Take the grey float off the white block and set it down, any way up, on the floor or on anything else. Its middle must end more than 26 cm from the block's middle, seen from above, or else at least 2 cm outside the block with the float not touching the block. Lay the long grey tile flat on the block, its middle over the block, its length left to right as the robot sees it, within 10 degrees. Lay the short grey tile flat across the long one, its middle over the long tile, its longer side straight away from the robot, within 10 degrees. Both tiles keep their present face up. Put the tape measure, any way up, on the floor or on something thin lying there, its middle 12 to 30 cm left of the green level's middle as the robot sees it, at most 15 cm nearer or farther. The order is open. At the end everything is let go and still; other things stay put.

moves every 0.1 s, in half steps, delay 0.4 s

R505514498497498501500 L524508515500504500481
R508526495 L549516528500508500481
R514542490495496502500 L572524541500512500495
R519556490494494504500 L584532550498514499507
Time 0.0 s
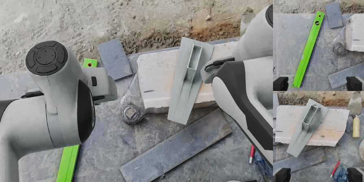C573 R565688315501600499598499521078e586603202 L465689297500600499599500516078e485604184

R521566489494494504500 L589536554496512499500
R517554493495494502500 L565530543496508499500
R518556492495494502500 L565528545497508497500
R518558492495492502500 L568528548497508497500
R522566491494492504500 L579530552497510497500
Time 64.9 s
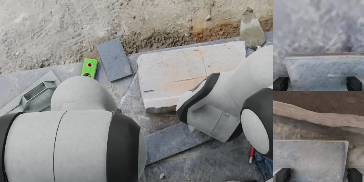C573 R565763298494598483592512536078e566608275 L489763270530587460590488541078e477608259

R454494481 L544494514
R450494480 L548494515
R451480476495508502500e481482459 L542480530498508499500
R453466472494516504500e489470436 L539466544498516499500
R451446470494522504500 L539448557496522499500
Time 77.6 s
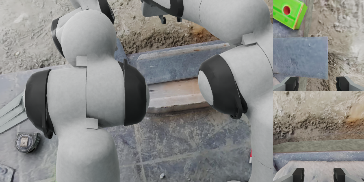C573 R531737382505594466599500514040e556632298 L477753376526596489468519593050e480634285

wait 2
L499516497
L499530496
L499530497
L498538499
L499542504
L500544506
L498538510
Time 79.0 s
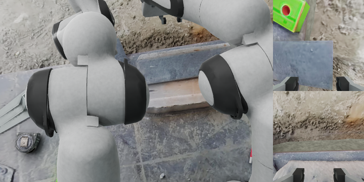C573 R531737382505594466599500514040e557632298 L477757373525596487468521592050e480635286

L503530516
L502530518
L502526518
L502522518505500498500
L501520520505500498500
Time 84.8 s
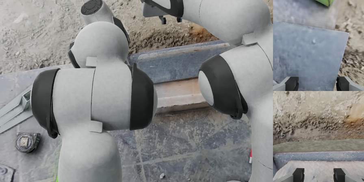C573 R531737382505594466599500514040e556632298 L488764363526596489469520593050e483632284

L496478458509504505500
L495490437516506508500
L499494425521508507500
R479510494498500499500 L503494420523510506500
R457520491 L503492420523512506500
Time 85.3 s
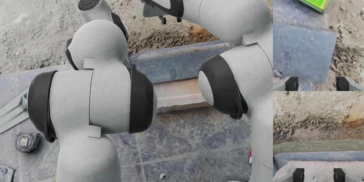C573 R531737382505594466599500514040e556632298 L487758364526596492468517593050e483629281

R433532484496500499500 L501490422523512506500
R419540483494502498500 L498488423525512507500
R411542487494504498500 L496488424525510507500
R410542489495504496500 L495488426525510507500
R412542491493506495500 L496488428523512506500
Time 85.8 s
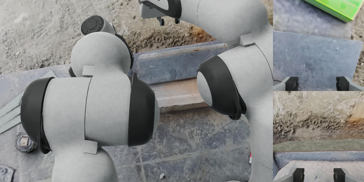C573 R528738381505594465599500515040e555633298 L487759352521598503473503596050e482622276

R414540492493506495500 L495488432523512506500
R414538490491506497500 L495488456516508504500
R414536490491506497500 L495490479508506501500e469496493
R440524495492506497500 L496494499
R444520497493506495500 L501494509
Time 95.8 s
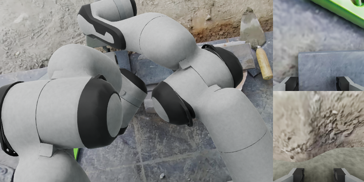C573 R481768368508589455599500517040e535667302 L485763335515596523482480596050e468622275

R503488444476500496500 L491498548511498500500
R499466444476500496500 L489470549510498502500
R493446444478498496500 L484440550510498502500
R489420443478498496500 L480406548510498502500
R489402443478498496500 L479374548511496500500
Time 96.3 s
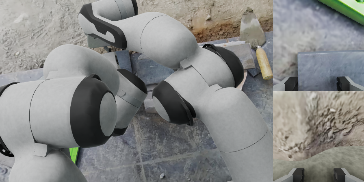C573 R482768368508588454599499516040e536667302 L486763335516596523482480596052e467622275

R490394441479500494500 L479360546511496500500
R492394440479500494500 L482356543510496502500
R493394436479500493500 L484358539510498502500
R497392433479500493500 L484360537510498502500
R499388432480502491500 L486360533508498501500
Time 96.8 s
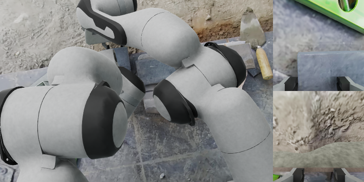C573 R481759368507588453599501517040e536663302 L485756336516596523482480596052e471617269

R500384430480502491500 L486360533508496503500
R502412430480502491500 L488392532508496503500
R502442429480502491500 L489424530508496503500
R504472429478502490500 L489456530508496503500
R504486429478502490500 L489474530506496502500
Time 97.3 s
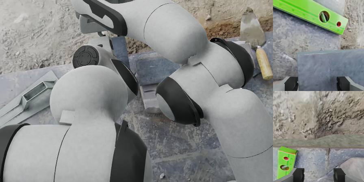C573 R479739369507588453598502518040e537655300 L483734337517596524482479596052e479604251

R503490433480502491500 L488482534505498504500
R500486434480502491500 L487482536505498504500
R500484436482502491500 L486482538505498504500
R499484438482502491500 L486480538508496503500
R499484438482502491500 L486480538508496503500
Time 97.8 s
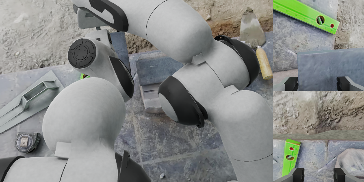C573 R479734368507587452598502518040e538651299 L484726336517595525481478596052e480601242

R528484436482502491500 L515482535508496503500
R557484431480502491500 L544482531508496503500
R583482428480502491500 L572482530508496503500
R599480427481500493500 L590480528509496503500
R592476429484500496500 L581480529509496505500
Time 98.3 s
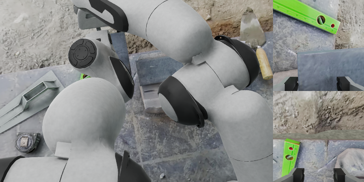C573 R480734368507587451598502518040e539649299 L484727336517595525482478596052e481601242

R590474426486498497500 L582482526509496503500
R591474425487498495500 L581484523508496503500
R582476426487498495500 L574486525508496503500
R585486424487498495500 L577496524509496503500
R586494427489498494500 L576504525509494503500
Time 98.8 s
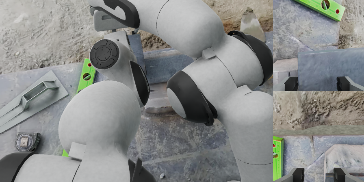C573 R494735367508585448599501517040e543643298 L498726335517596524482479596052e483601242

R571496428489498494500 L562508529510494502500
R556508433491498495500 L546522532508496501500
R540516436491500497500 L530534534508496501500
R526508441491500497500 L516530538508496501500
R519512443489500494500 L508534541508496501500
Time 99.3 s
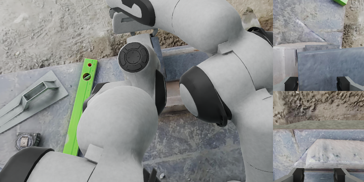C573 R509736364508584447599501517040e548635296 L513726333516596524482479596052e486601242

R513512445489498494500 L505532544508496501500
R511514447489498496500 L503532546509496499500
R510510448487498495500 L502524548509496499500
R510510450487498495500 L501522549509496499500
R507512451487498495500 L498518552509496499500
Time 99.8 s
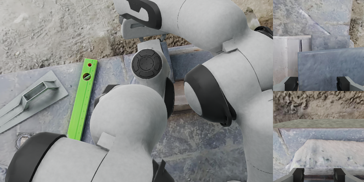C573 R515741362508585448599501517040e549634296 L518731331516596524482479596052e488602246

R506512453489498496500 L497516554509496499500
R506514453489498496500 L497518554509496499500
R506516453489498496500 L497518554509496499500
R506512453487498495500 L495514554510496497500
R504508453487498495500 L495508554510496497500
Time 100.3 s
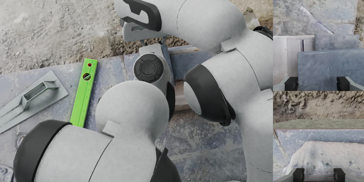C573 R515744362508585448599501517040e549634296 L519737330515596524482479596052e489604250

R504502455487498495500 L495504556510496497500
R504500455489498496500 L492500557511496500500
R504500455489498496500 L492498557511496500500
R504500455489498496500 L492498557509496499500
R504500455489498496500 L492498557509496499500
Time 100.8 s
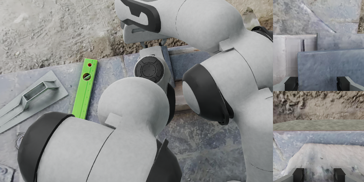C573 R515747361508585448599501517040e549635297 L520739330515596523482479596052e489606253

R504500455489498496500 L492498557509496499500
R504500455489498496500 L492498557509496499500
R502494471497498497500 L496506541505496498500
R499490485505498498500 L499512527501496498500
R496486499509498499500 L500514513497496497500
R497480509513498500500 L503518497495496496500
R499476515511500500500 L508512484495498496500
R503474516507500498500 L510508474
R505458508 L504488476
R506444506 L499466480
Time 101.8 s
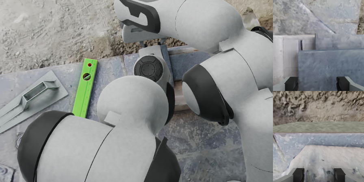C573 R514747363508586450599501517040e549635297 L519739330515596524481479596051e489606253

R512422507 L488438481
R519404507 L482418474
R529394513 L472406466
R534390517 L464402457
R537400516 L463410455
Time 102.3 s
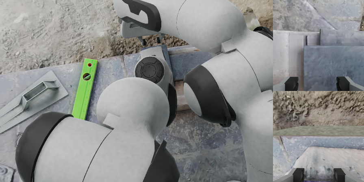C573 R513742365506589454599502517040e549633295 L521738329517596523480480596051e488605251

R535412515 L463420455
R527442508 L471450462
R519466500498498495500 L477476470
R512484496496498494500 L483496477
R509490493496498494500 L487506483
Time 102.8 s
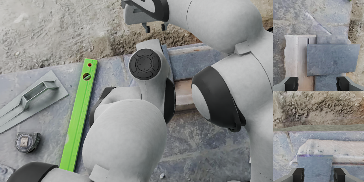C573 R517725369506589455599501517040e552627292 L518721326518596523480480596051e486599234

R509492493495498496500 L490508488
R508492495495498496500 L491506490
R506492496 L492504493
R504492499 L493502495
R502496501 L497500497
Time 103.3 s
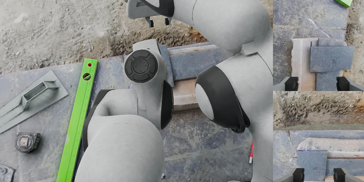C573 R519721370507589455599501517040e553626291 L516716323517596523480480596051e486597225

hold
hold
hold
hold
hold
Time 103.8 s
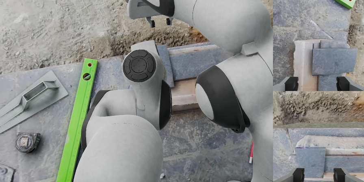C573 R520719370508588453598500517040e553626291 L515717322517596522480482596051e485597225

hold
hold
hold
hold
hold
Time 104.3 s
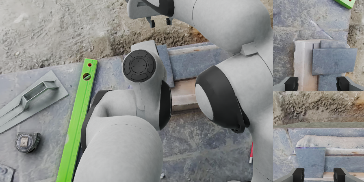C573 R520719370508588453598500517040e553626291 L515717322517596522480482596051e485597224

hold
hold
hold
hold
hold
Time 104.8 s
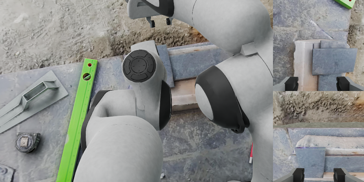C573 R520719370508588453598500518040e553626291 L515717322517596522480482596051e485597224

hold
hold
hold
hold
hold
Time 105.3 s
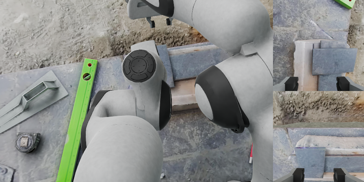C573 R520720370509588453598500518040e553626291 L515717322517596522480482596051e485597224

done
